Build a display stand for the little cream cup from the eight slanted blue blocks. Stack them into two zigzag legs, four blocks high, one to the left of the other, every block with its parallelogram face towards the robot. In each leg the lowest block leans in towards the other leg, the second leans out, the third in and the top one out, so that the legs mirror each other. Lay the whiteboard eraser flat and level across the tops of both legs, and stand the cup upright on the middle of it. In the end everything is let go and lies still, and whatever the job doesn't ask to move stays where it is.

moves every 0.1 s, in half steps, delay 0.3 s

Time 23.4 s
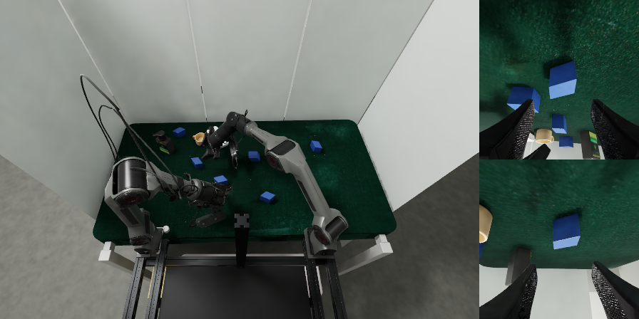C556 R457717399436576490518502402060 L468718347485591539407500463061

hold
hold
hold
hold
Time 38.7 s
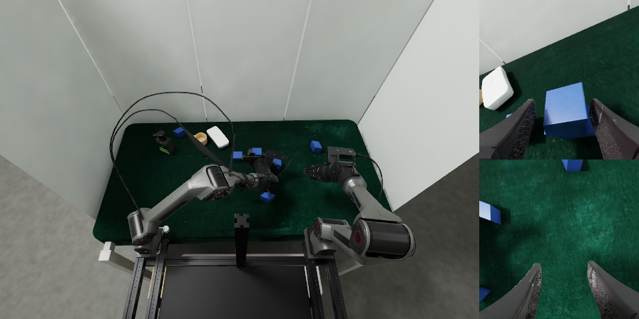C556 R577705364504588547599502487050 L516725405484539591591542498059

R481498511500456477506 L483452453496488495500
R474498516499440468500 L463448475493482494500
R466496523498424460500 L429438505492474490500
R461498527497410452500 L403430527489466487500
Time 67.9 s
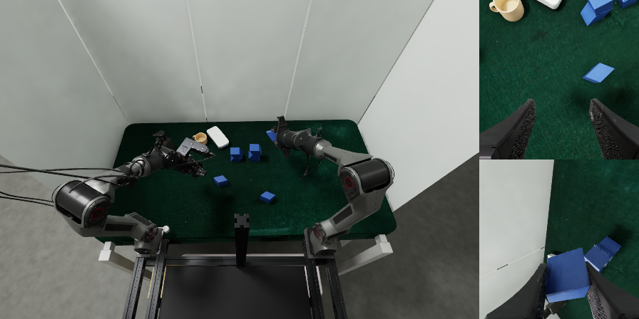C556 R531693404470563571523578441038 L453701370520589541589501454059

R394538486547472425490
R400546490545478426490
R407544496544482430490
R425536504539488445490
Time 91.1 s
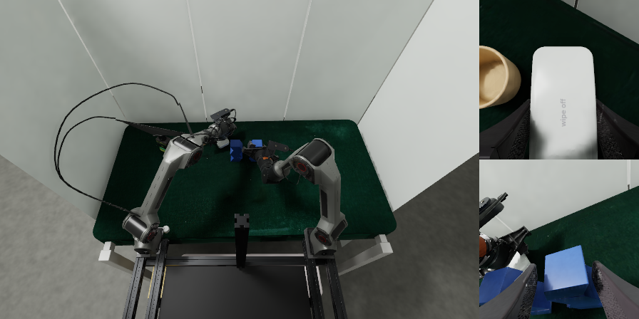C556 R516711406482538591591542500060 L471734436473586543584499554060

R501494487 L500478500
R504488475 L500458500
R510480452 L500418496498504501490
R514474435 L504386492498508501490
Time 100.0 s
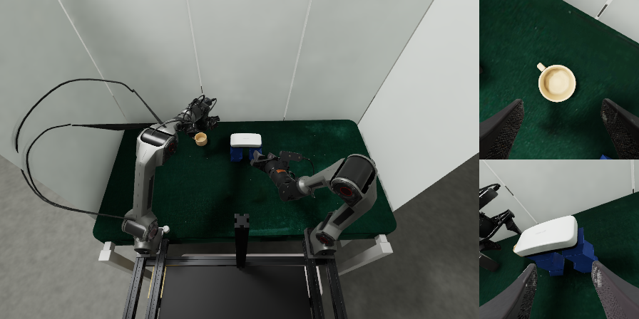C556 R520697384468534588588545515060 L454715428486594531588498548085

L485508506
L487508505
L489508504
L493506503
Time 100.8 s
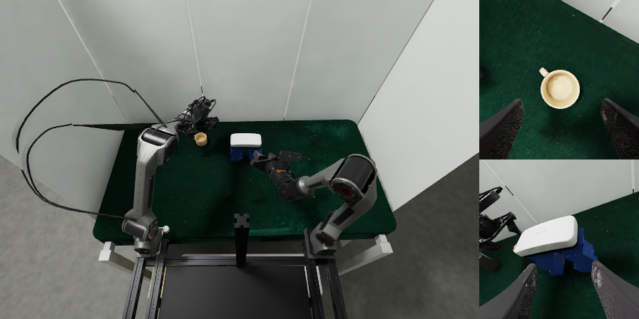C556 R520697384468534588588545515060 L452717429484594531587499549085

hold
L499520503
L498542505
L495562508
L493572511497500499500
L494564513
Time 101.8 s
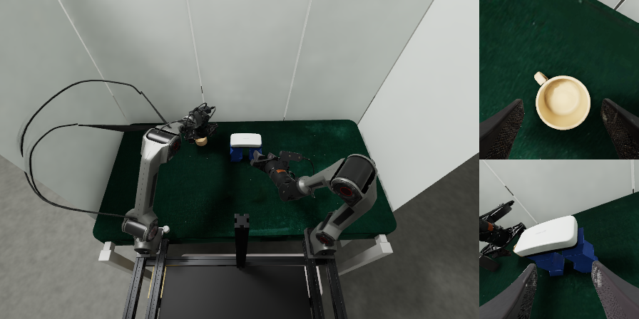C556 R520697384468534588588545515060 L451730430484594530588500548085

L500502506
L502496506
L502494506
L503494507
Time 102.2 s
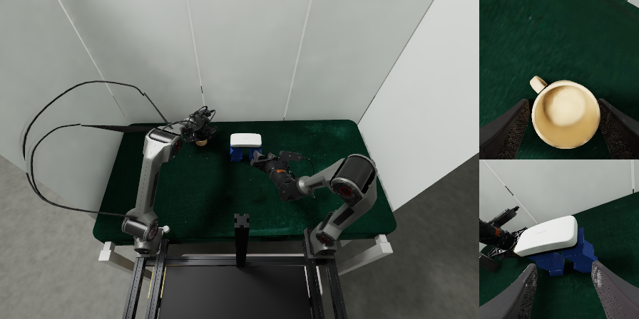C556 R520697384468534588588545515060 L450735431484594529588500548073

L502494506
L501496504502500499478
L501498502502500499478
L500498500502500499489
L500500500500500500494
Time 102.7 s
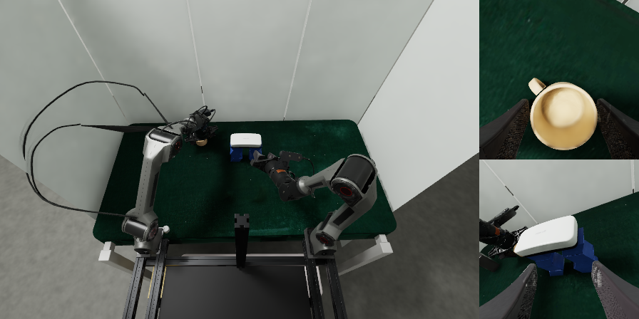C556 R520697384468534588588545515060 L450734432484594530588500548067

L499500498500500500494
L499500498500500500494
L499480496498500501504
L500460496
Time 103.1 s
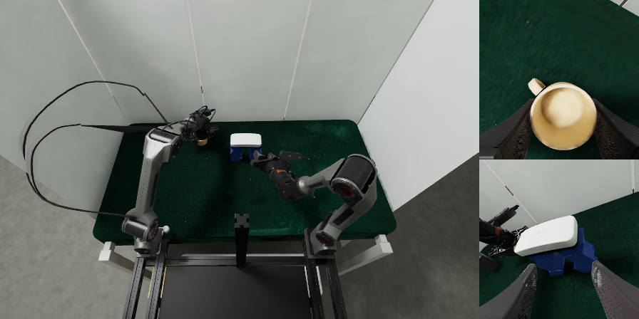C556 R520697384468534588588545515060 L450734432484594531588499548057

L506424481498506501500
L514392469498512501500
L533372439496524501500
L545370413494534502500
L562376392494544500500
L571380386496550500500
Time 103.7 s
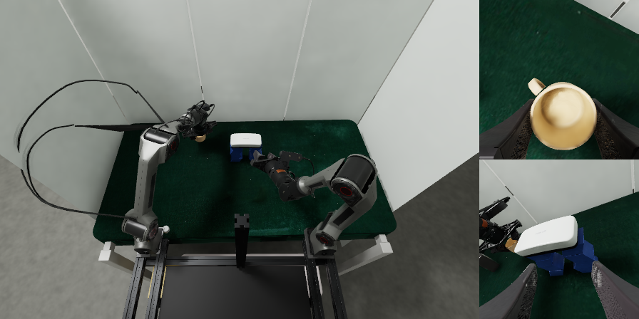C556 R520697384468534588588545515060 L450722430484593532589500546057

L581386391497556499500
L590390396497562499500
L605410414497566499500
L617428431496568501500
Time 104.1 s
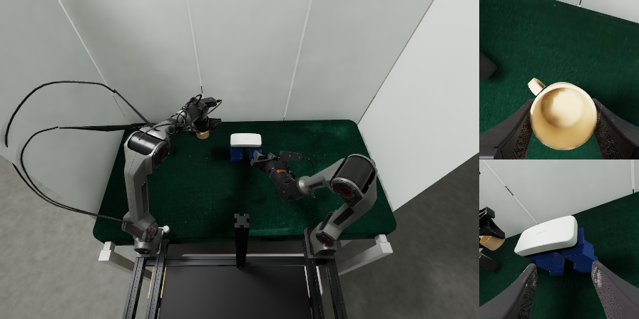C556 R520697384468534588588545515060 L459700415491594534597500524057

L639450455498572501500
L653464469498574501500
L645494482498566501500
L628512489498556501500
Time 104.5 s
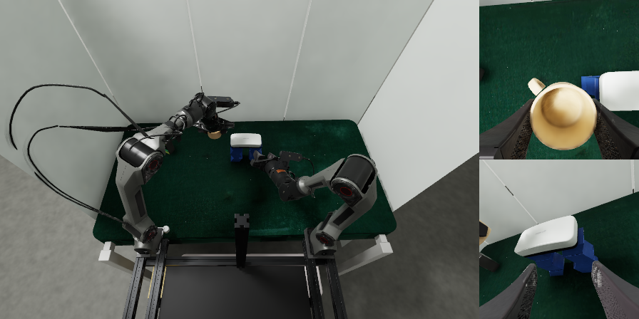C556 R520697384468534588588545515060 L475685404504593535599500489057

L592526494497538499500
L563532498497526499500
L537522495497514499500
L524508495499508498500
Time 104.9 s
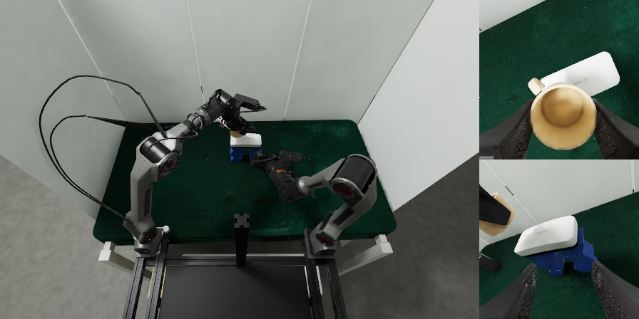C556 R520697384468534588588545515060 L497684403515593533590501456057

L519498495499506496500
L519494495500506496500
L517496494499504496500
L516498492
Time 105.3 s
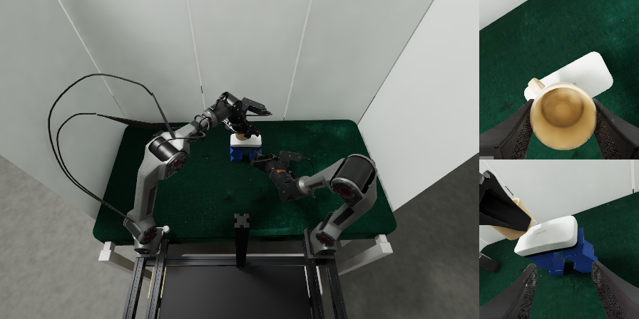C556 R520697384468534588588545515060 L501688403516594531587501450057

L512498493
L509498495
L503500497
hold
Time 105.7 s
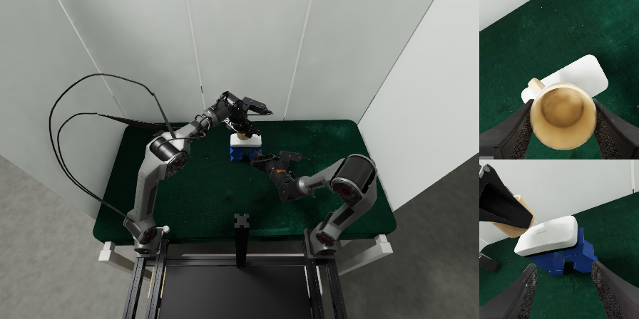C556 R520697384468534588588545515060 L502687403518594530586500450057

hold
hold
L505518507
L510532515501500502500
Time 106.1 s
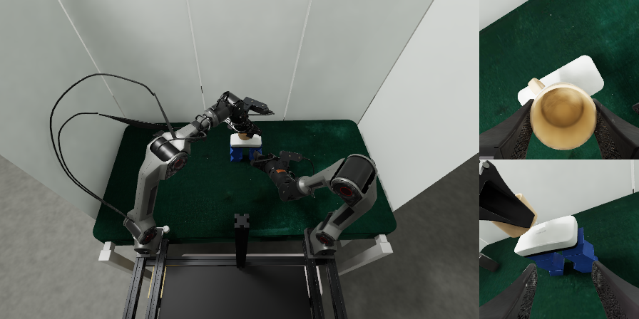C556 R520697384468534588588545515060 L503687403519593530586499449057

L510538515
L510536515
L507524512
L503520507
L500514506
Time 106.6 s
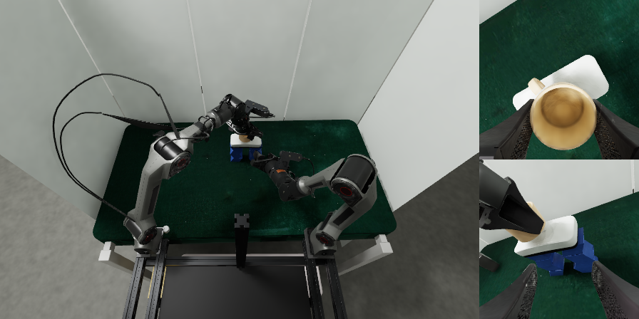C556 R520697384468534588588545515060 L504692404518594529586500449057

L500510504
L500506504
L500504504
L500502504
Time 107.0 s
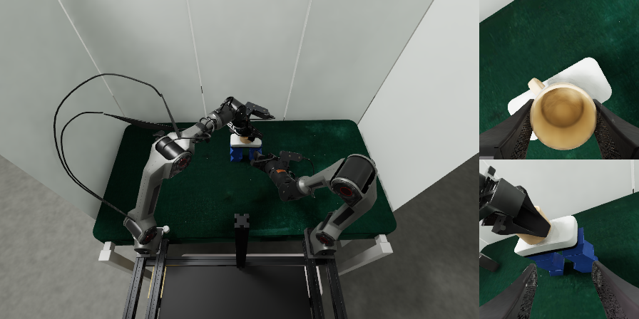C556 R520697384468534588588545515060 L505695404518594529586499449057

L500502504
L499502503503500501529
L499502503503500501529
L498502501501500502518
hold
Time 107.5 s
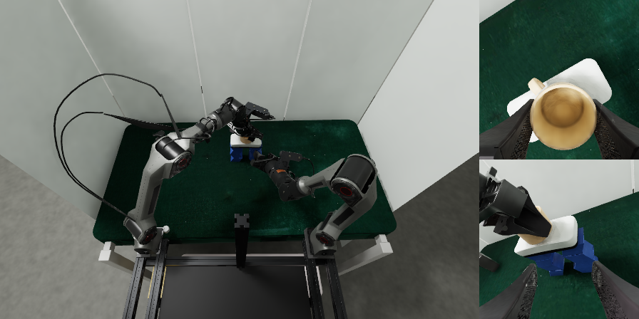C556 R520697384468534588588545515060 L505695404518594530586499449062

hold
hold
hold
hold
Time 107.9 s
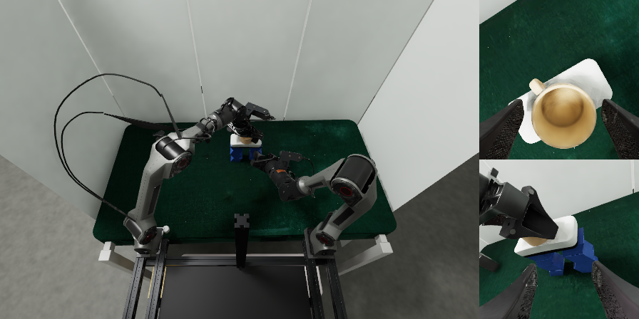C556 R520697384468534588588545515060 L505695405518594530586500448085

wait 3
L497488497
L495476493
L491456486
L489436481503500497500
L485412476509500490500
L484400474514502486500
L465408470514500486500
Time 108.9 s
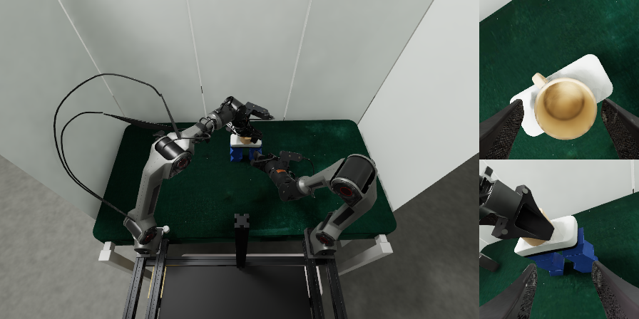C556 R520697384468534588588545515060 L504693403517594529586501449085

L453422471514498486500
L420434468511492490500
L392440468508486493500
L376454469505480496500
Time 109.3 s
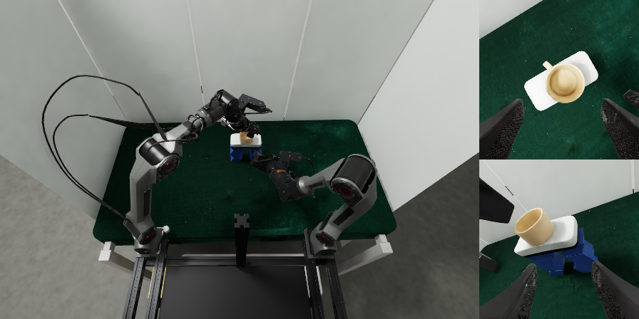C556 R520697384468534588588545515060 L500678398522591534586499448085

L376464469503480497500
L391480472501482497500
L406488477502482499500
L432494483502488499500
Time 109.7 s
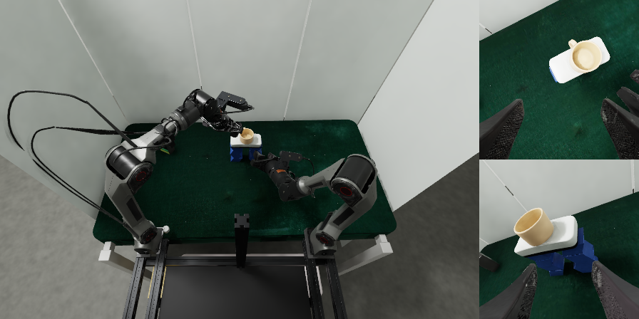C556 R520697384468534588588545515060 L483670392522590539589498455085

L450496486502490499500
L470496494502494499500
L485496499
L493496503
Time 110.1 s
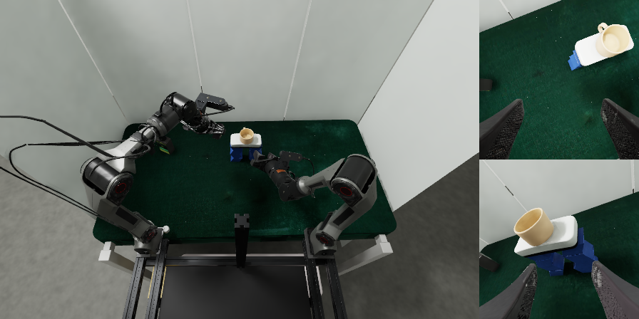C556 R520697384468534588588545515060 L469668387518590540593498463085

L493498503
L494498502
L494498502
L499496503
hold
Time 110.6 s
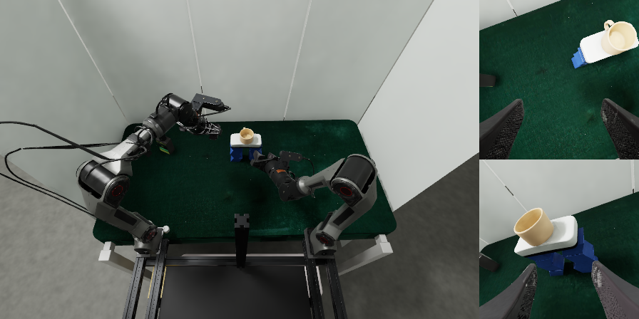C556 R520697384468534588588545515060 L466668387517590540593498465085

hold
hold
hold
hold
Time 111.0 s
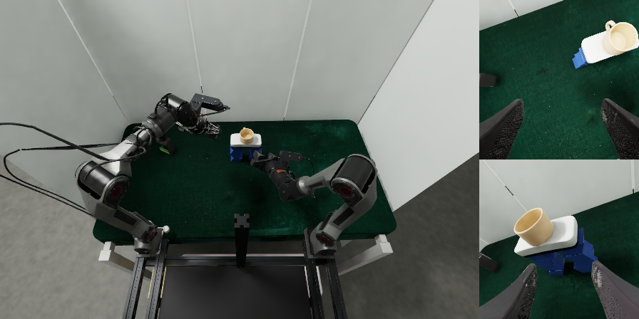C556 R520697384468534588588545515060 L466667387517590541594498465085

hold
hold
hold
hold
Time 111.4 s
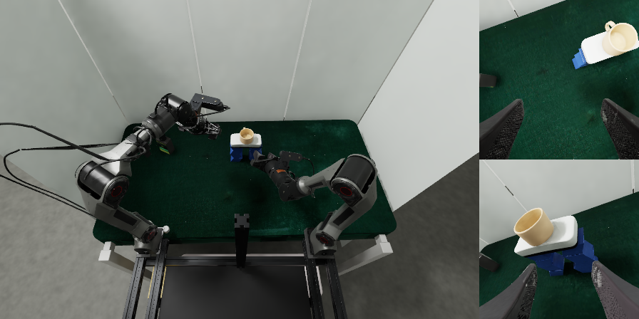C556 R520697384468534588588545515060 L466667387517590541594498465085

hold
hold
hold
hold
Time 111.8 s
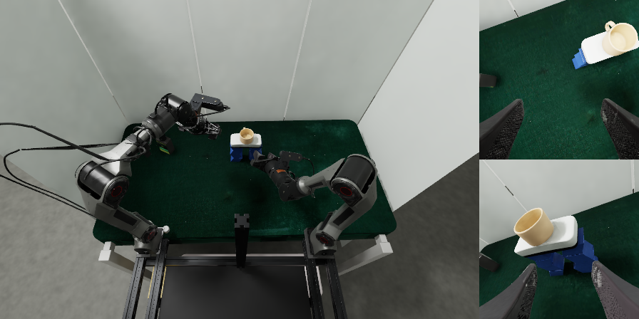C556 R520697384468534588588545515060 L466667387517590541594498465085

done
